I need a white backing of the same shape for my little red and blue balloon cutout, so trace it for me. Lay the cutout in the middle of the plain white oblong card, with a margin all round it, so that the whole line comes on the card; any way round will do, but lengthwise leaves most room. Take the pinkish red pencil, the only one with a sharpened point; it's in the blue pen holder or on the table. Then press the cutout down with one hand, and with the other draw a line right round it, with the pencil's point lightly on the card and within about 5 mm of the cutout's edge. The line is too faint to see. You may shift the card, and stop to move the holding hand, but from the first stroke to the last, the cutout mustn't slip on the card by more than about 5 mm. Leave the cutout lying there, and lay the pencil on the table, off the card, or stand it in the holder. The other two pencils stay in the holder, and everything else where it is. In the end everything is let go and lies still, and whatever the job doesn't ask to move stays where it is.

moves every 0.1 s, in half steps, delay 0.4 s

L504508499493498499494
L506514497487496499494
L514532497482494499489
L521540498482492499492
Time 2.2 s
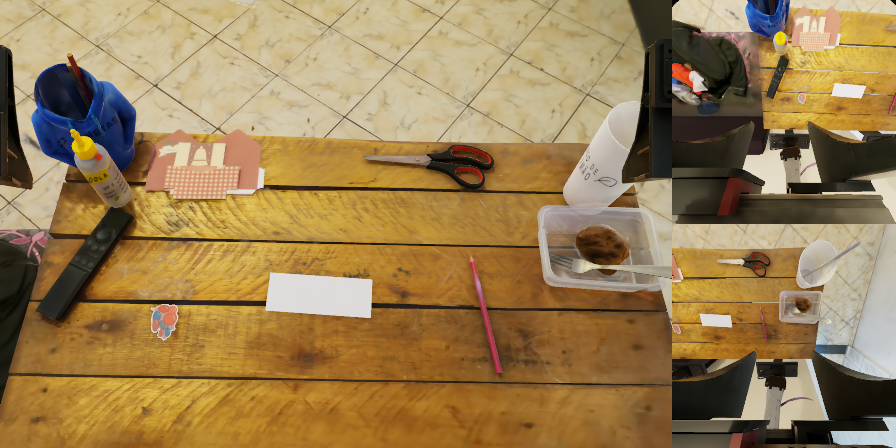C562 R576600318498589546600501501087 L425600314499589545600500503087

L527558493482492499489
L530572493480490500493
L521550496487492501500
L521546493492492503493
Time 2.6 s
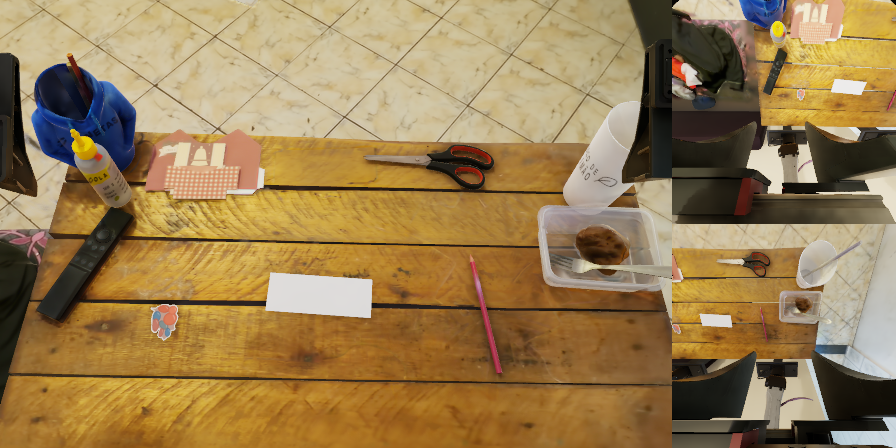C562 R576600318498589546600501501087 L427604313500593537600498504074

L523554497493492501493
L525556491492492503500
L525554489493492501493
L527558490494492503493
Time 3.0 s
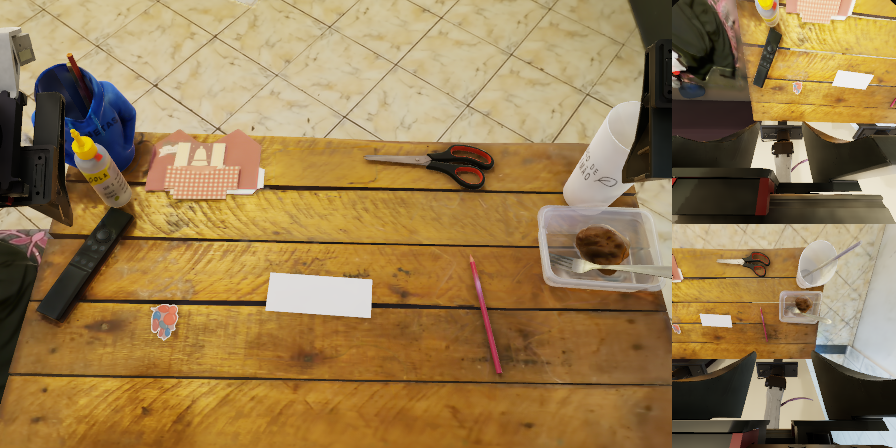C562 R576600318498589546600501501087 L431615313500597526600498508065

L527558490493492501500
L527560490493492501500
L527564493493492501500
L528566491492492503500
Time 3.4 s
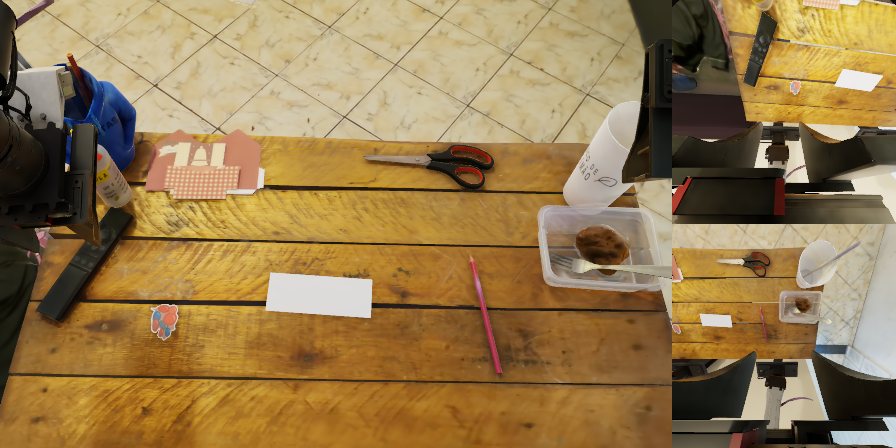C562 R576600318498589546600501501087 L436628311500599517599498510055

L527572493490492501500
L525578494487492501500
L523574491486494500500
L521570493486494500500
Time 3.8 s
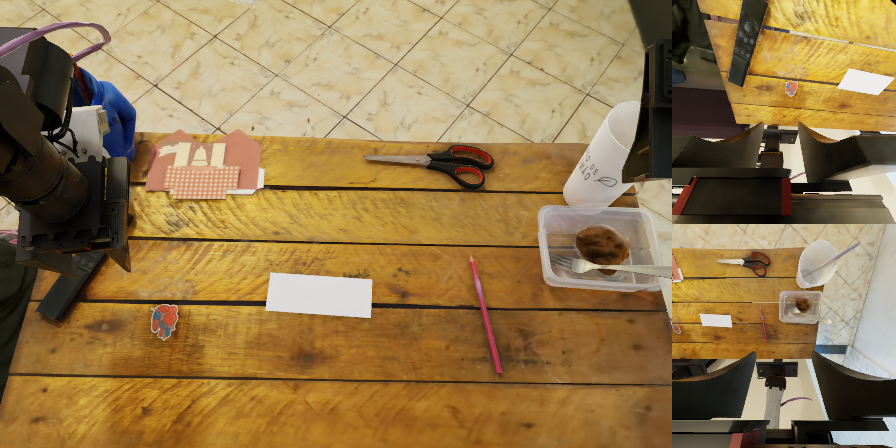C562 R576600318498589546600501501087 L440639309500599512599498513055

L518564496487494501500
L518558496489494500500
L516544496492496500500
L513536499
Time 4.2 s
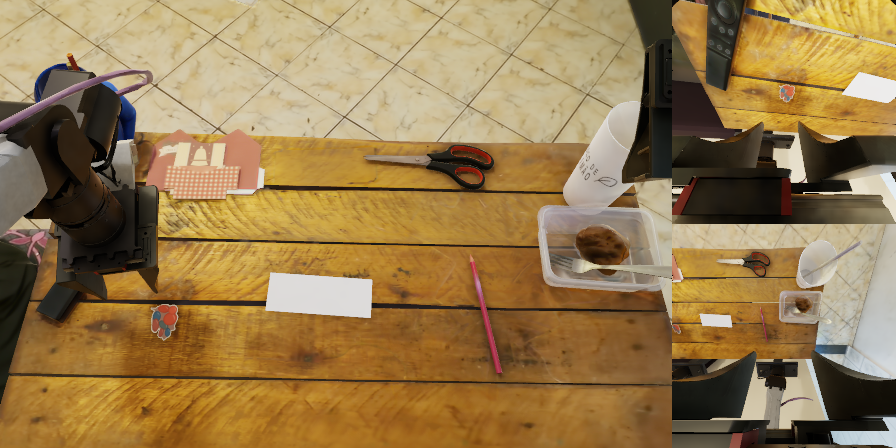C562 R576600318498589546600501501087 L444652308500600504599499516055

L511530500
L510528499
L508524497
L508522500
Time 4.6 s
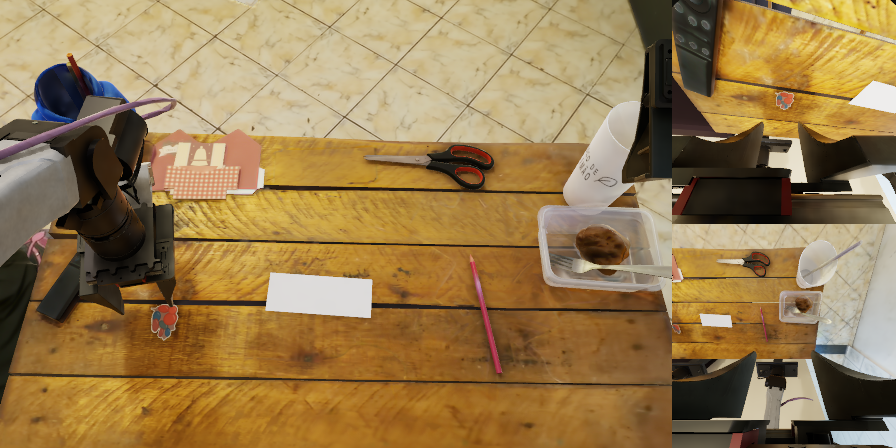C562 R576600318498589546600501501087 L445660308500600499598500519055

L508520500
L508520500
L508518500
L508514500
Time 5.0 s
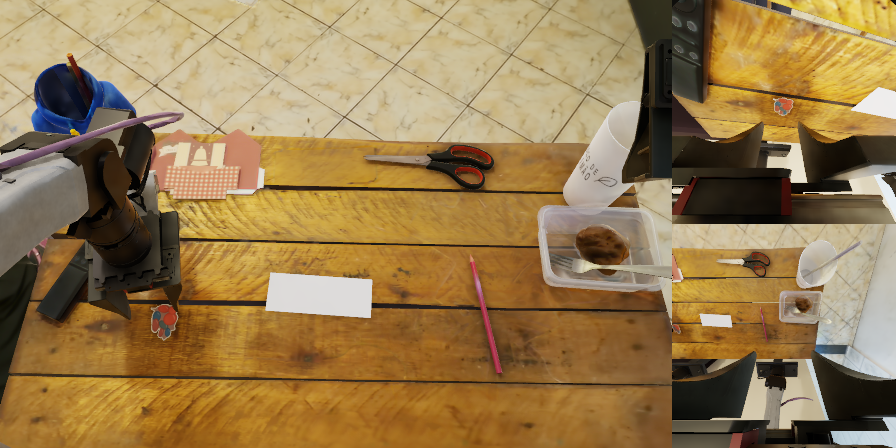C562 R576600318498589546600501501087 L446664307500600499598500519055

L508508500
L506504500
L506504500
L506504500
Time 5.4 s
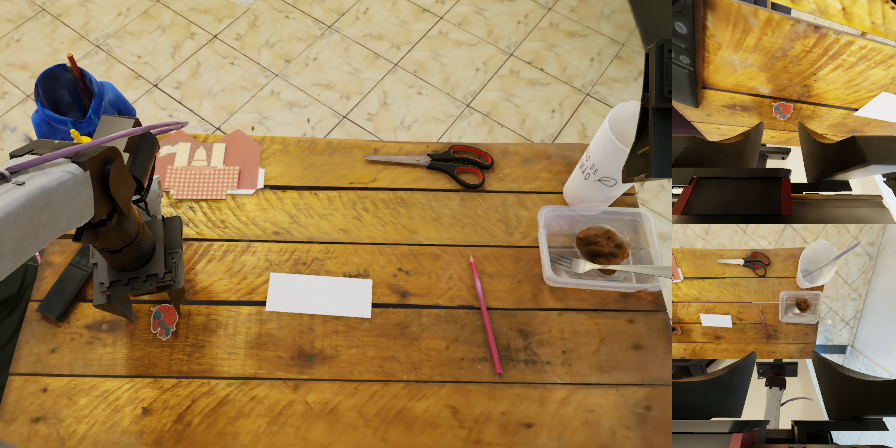C562 R576600318498589546600501501087 L446667307500600499598500519055

L507504501
L506502503
hold
hold
hold
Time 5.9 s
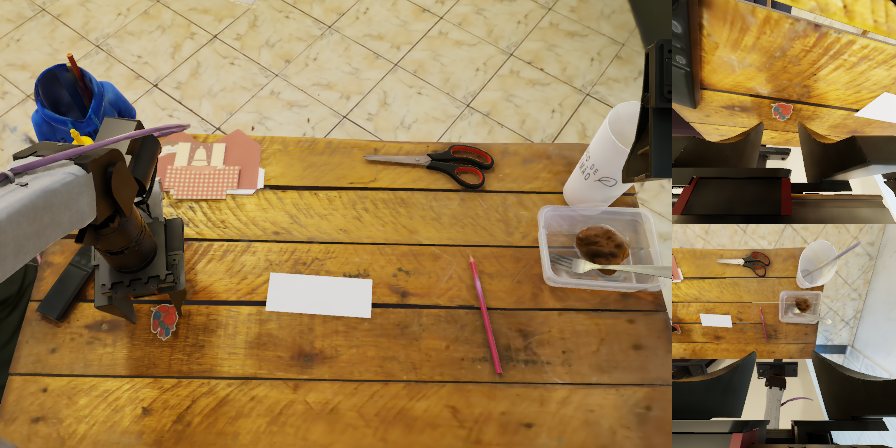C562 R576600318498589546600501501087 L447667307500600499598500519055

hold
L500510500500500500495
L499518499500500500495
L497522494
L497518492
L497516494
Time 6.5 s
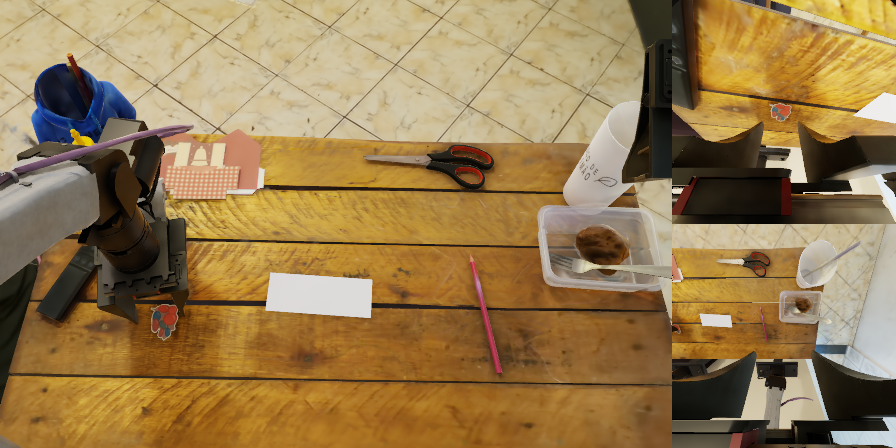C562 R576600318498589546600501501087 L447668308500600499598500519053

L497516497
L497512497
L497512494
L497514497
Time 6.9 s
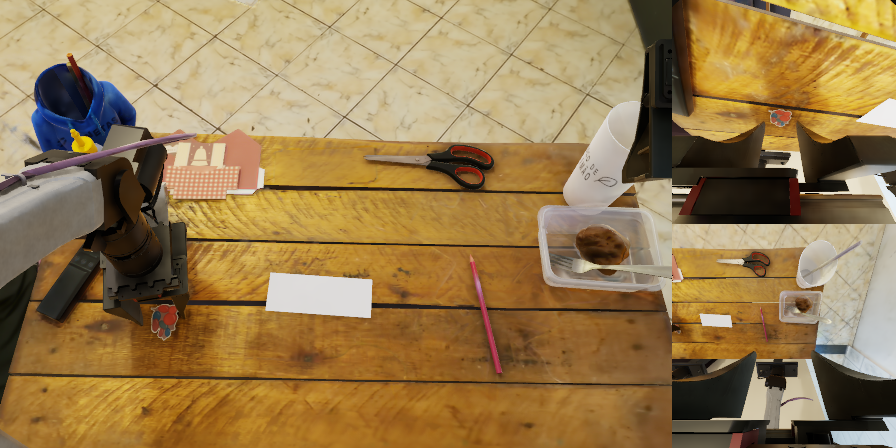C562 R576600318498589546600501501087 L447671308500600499598500519050

L497512494
L497506494
L497506494
L497506494
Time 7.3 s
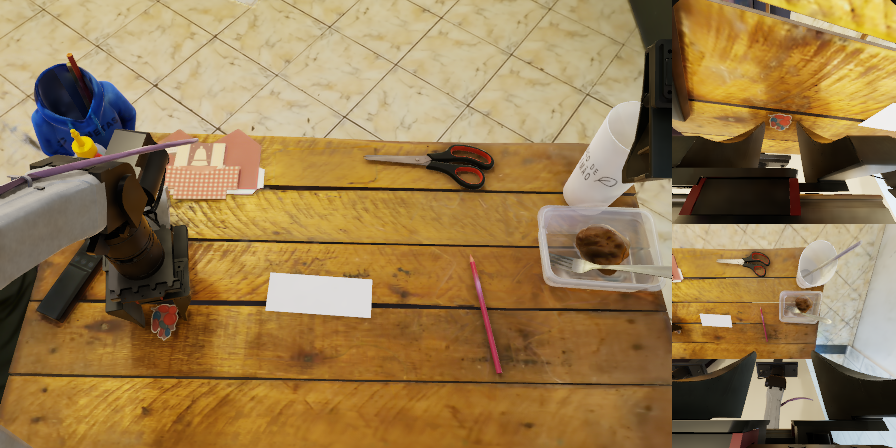C562 R576600318498589546600501501087 L447673308500600499598500519050

L497506494
L497506494
L497506494
L497506494
L497506494
L497506494
L497506494
L497506494
L497506494
L497506494497500500476
L497506494497500500476
L497506494497500500486
L497506494497500500494
L497506494497500500494
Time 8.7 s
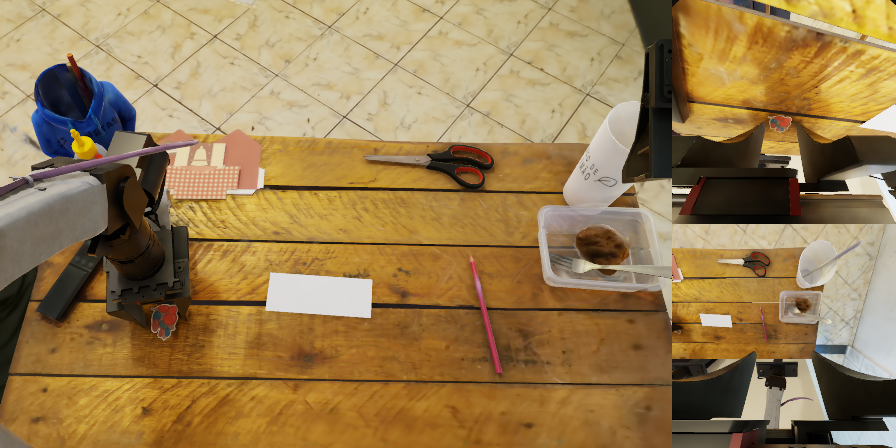C562 R576600318498589546600501501087 L447673308500600499598500519037

L497506494497500500494
L497506494497500500504
L496506493
L496506493
L496506493
L496506493
L496506493
L497506494
L496506493
L496506493
L496506493
L496506493
L496506493
L496506493
L496490493
L496474493
L499466496499516501500
L503460508503532500500
L511454523508546500500
L520454525510554499500
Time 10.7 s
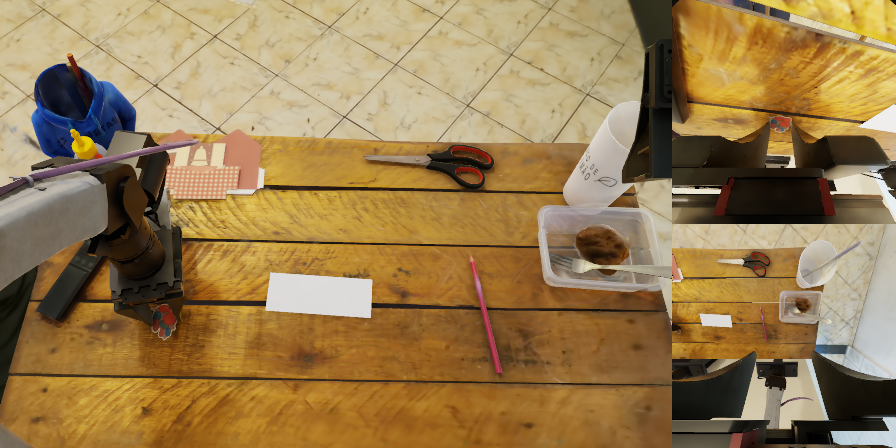C562 R576600318498589546600501501087 L447673307500600497598501519033

L526456522510556499500
L530458524508556497500
L536458524508556497500
L540460525508556497500
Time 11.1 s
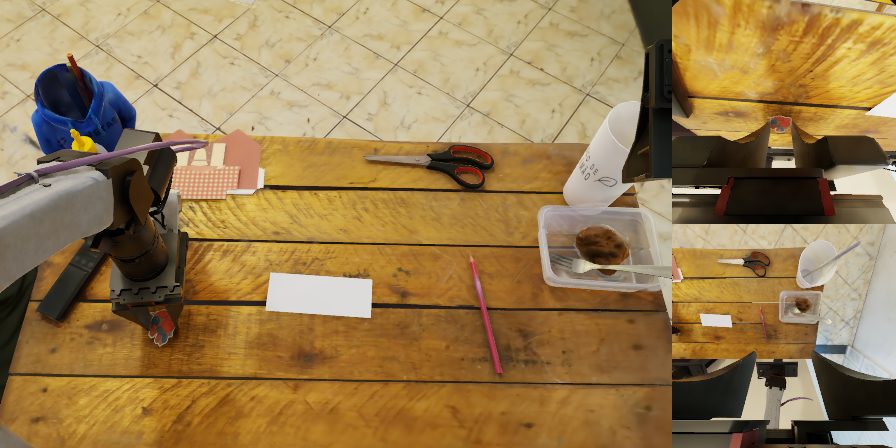C562 R576600318498589546600501501087 L449670305499600494600501503033

L547466524508558497500
L551470522506558497500
L554474519504556499500
L555478521503556500500
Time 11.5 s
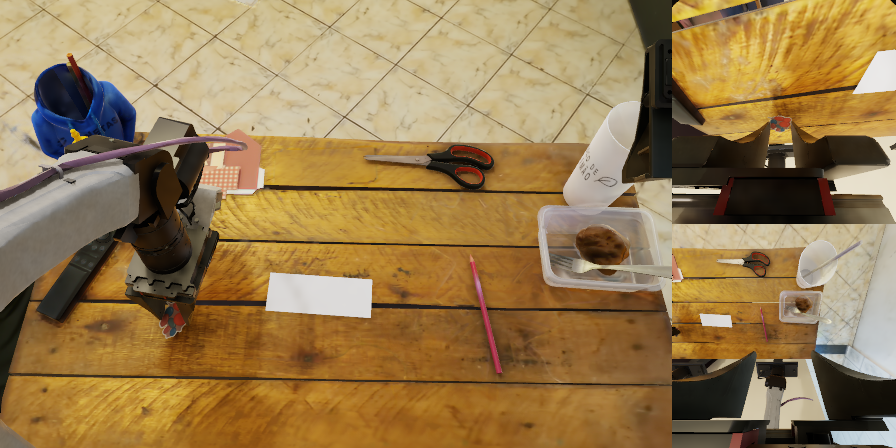C562 R576600318498589546600501501087 L455666306499600496597500475033

L558478521503556500500
L560480522504556499500
L562482522503554497500
L562482522503554497500
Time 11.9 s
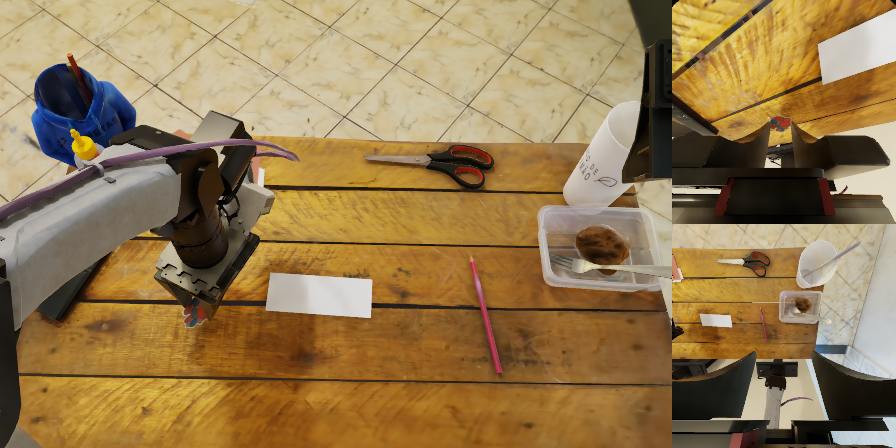C562 R576600318498589546600501501087 L464663308499600498586500449033

L564486521504554499500
L564486521504556499500
L564488521503556500500
L561490521501556499500
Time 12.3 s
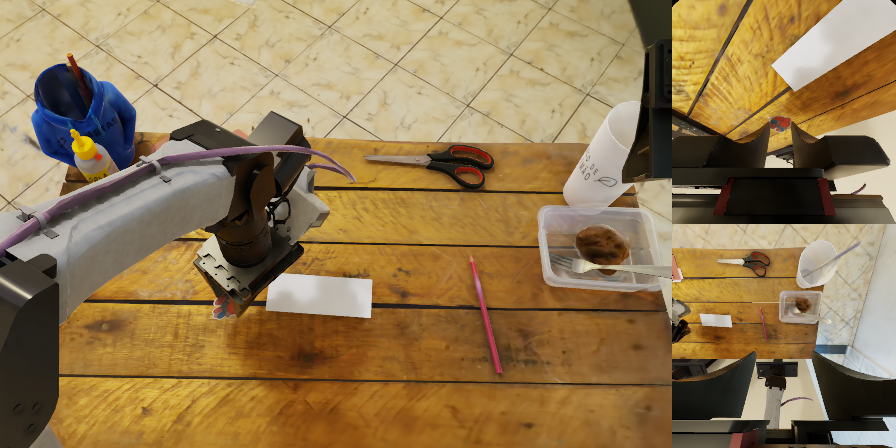C562 R576600318498589546600501501087 L474663309499600498569499428033

L558492521503556497500
L557494519503556497500
L554496519503558497500
L552498518501558499500
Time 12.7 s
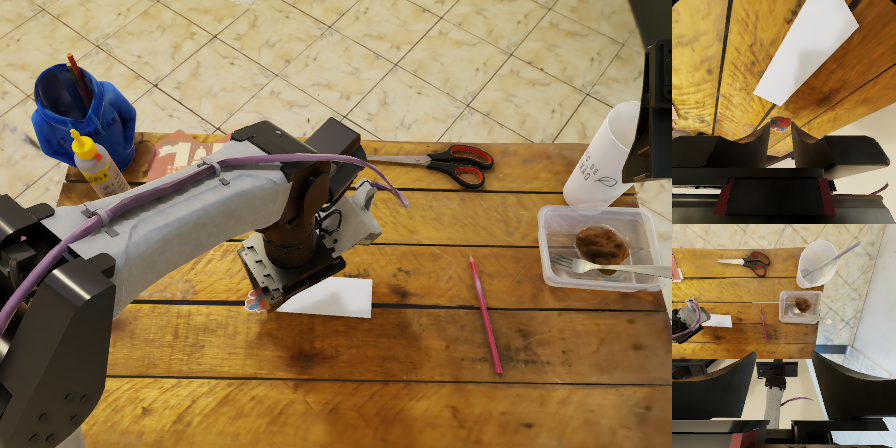C562 R576600318498589546600501501087 L485663311498600498547499412033

L533494515503542500500
L530496515503542497500
L528496517503542497500
L527496515503538497500
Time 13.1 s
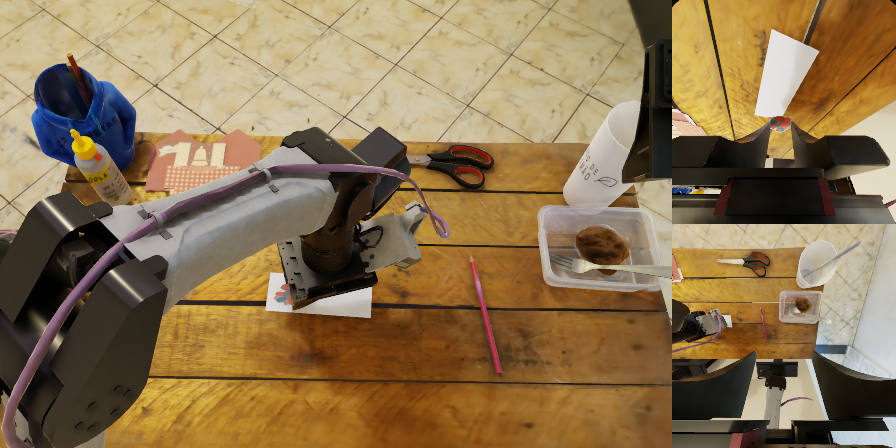C562 R576600318498589546600501501087 L494665312498600498522499402033

L526498514501532499500
L524496515503526497500
L524498515503524497500
L521496513503518497500
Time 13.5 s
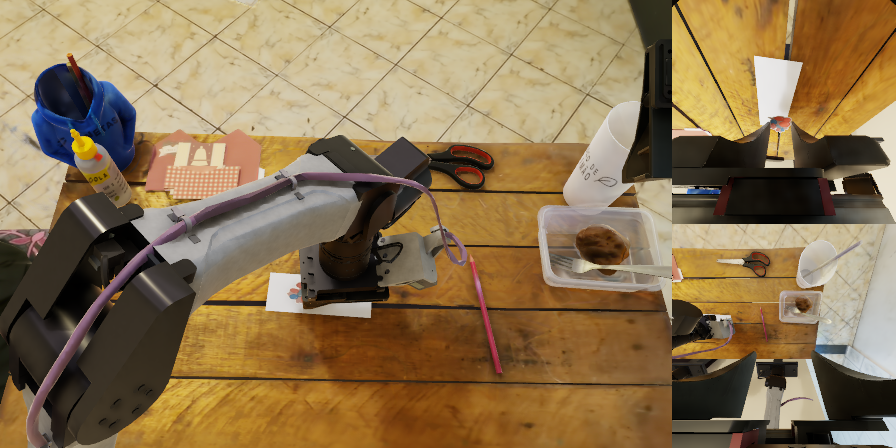C562 R576600318498589546600501501087 L497666312498600498504498400033

L520498514504514496500
L518500515504510496500
L517502514504508496500
L514500511503506497500
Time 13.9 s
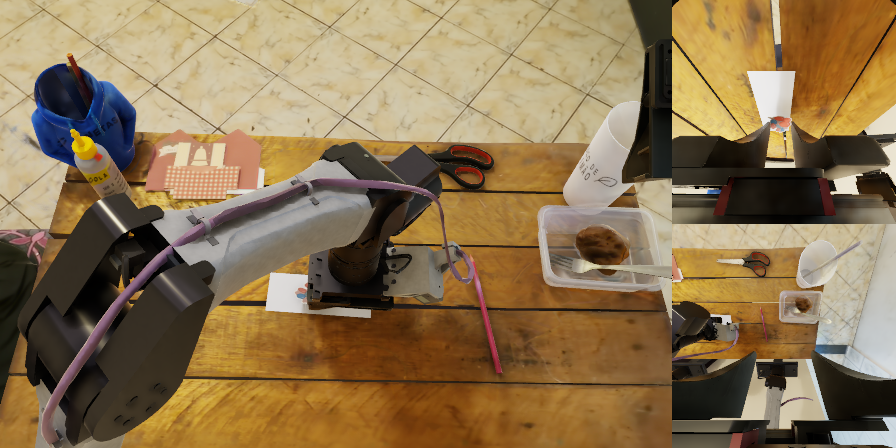C562 R576600318498589546600501501087 L499668312497600497494497400033

L511496511503506497500
L510494510503504497500
L510492510503504497500
L510492510503504497500
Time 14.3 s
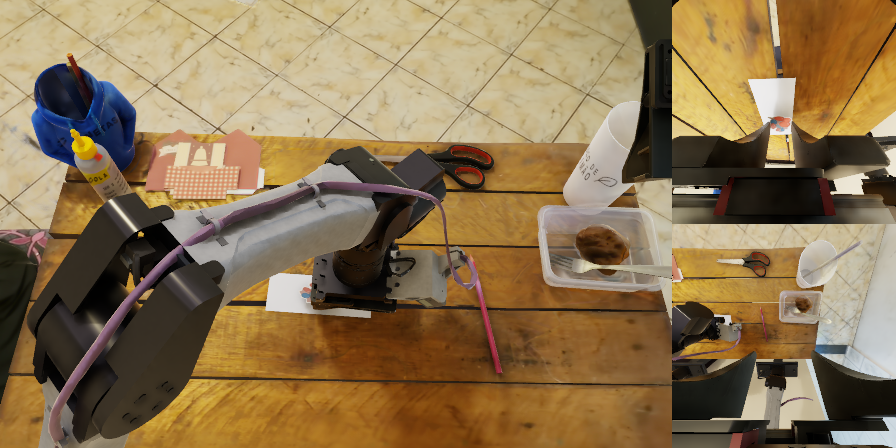C562 R576600318498589546600501501087 L500669313498600498492498400033

L510492510
L510492510
L507494507
L503496503
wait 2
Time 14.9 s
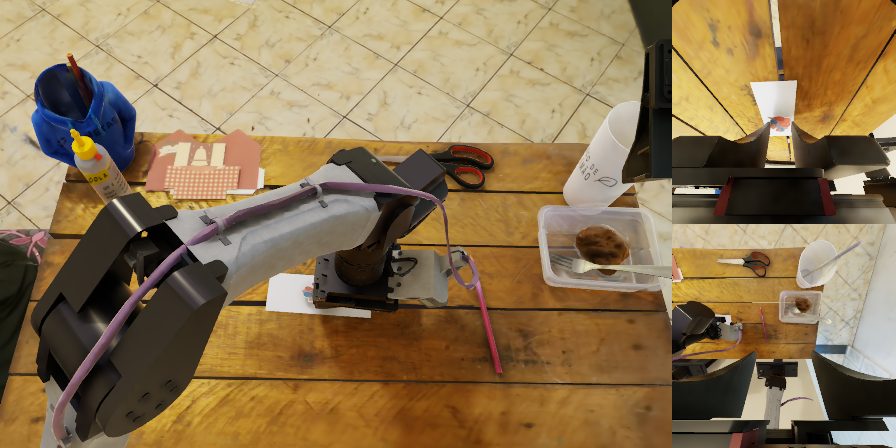C562 R576600318498589546600501501087 L501669314498600499491498400033

hold
L497504500
L497510500501502501500
L494516500
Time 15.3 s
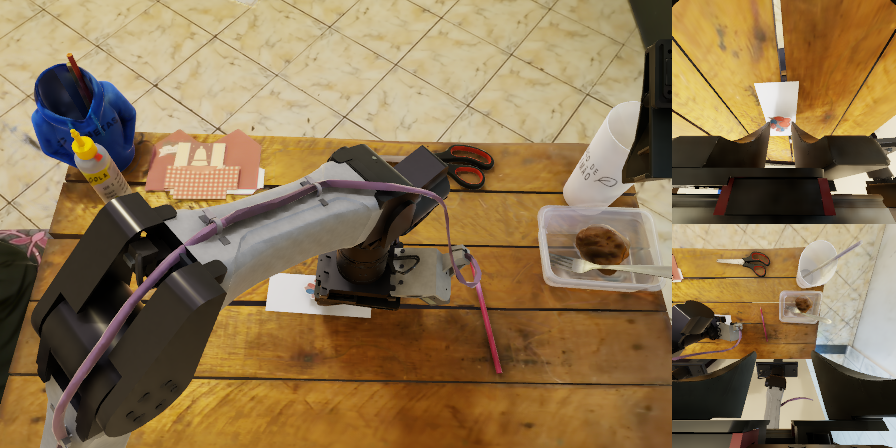C562 R576600318498589546600501501087 L501669314499600499490499401033

L491518497
L487522493
L484526490496500504500
L484524490494500506500
L483520489496500507500
L484516490497500506500
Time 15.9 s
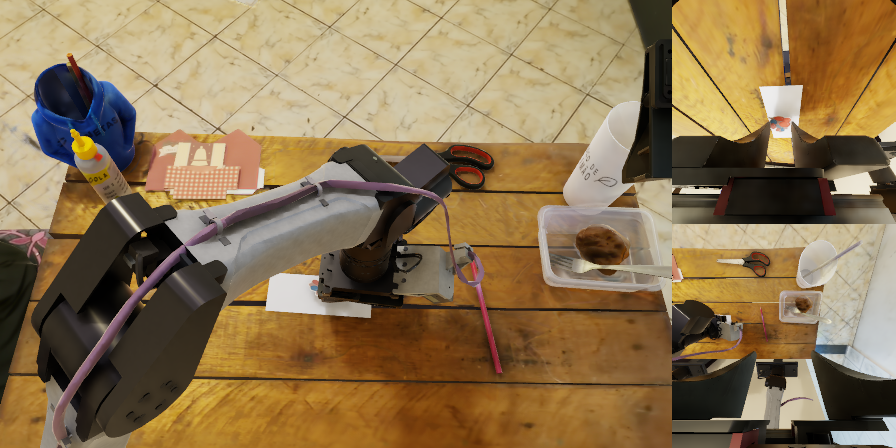C562 R576600318498589546600501501087 L503669315501600501489501401033

L484512490
L484512490
L486512492
L489508494
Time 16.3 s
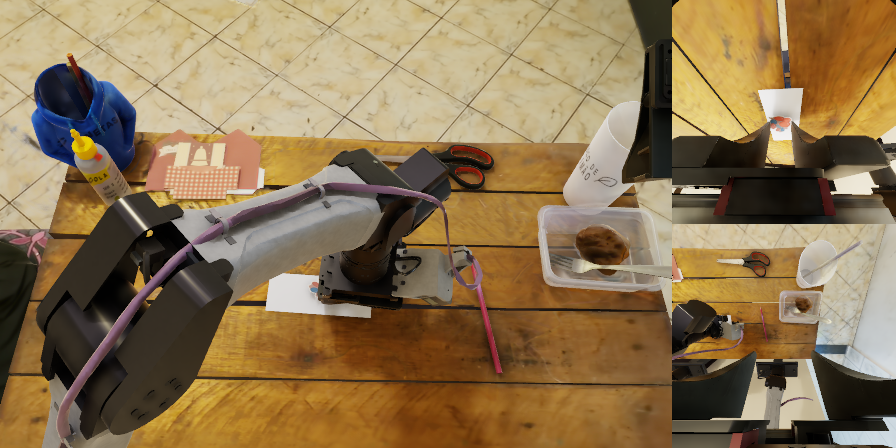C562 R576600318498589546600501501087 L503671315501600500489501401033

L494504497
L496502499
hold
L499498501500500500514
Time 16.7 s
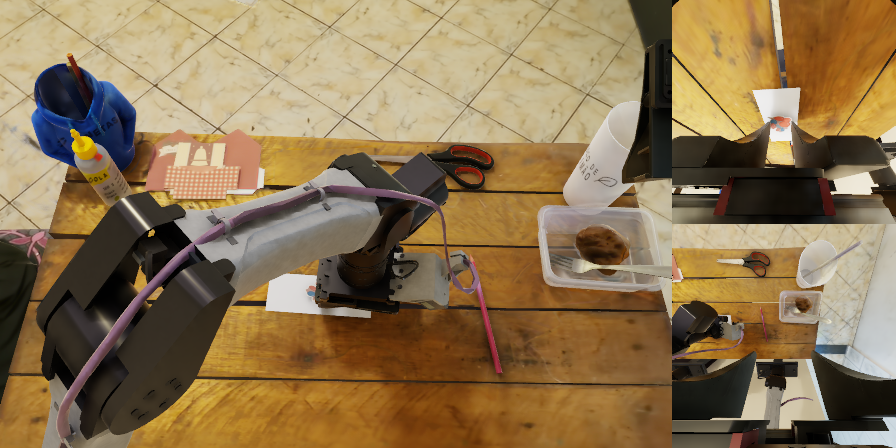C562 R576600318498589546600501501087 L501672314499600499488499401033

L500498500500500500514
L501498501500500500510
L500498500
L500498503
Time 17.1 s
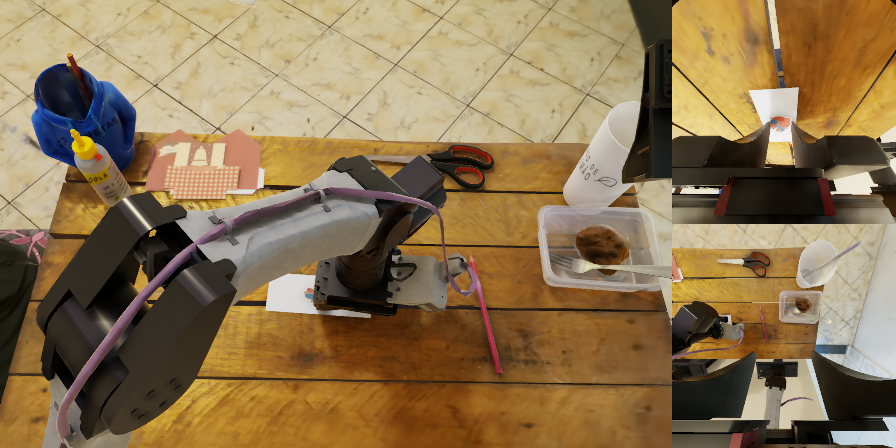C562 R576600318498589546600501501087 L501673314499600499488499401036

L501498501
L501498501
L501498501
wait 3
L503498503
L503498503
L503498503
hold
L501480501
L500464500
R496506501493498499488 L501456501503486489500
R493514501487496499488 L501452504507472479500
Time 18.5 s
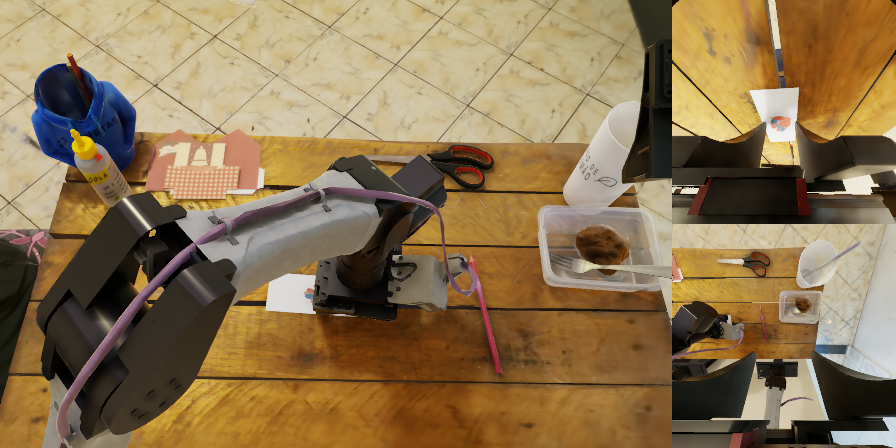C562 R576600318498589546600501501087 L501672314499600499488499401046

R487530507482496499481 L499444501507458473500
R479536513483496497488 L494438497507450467500
R469550512484496496481 L493446490504448467500
R466566512482498496488 L490452485501450467500
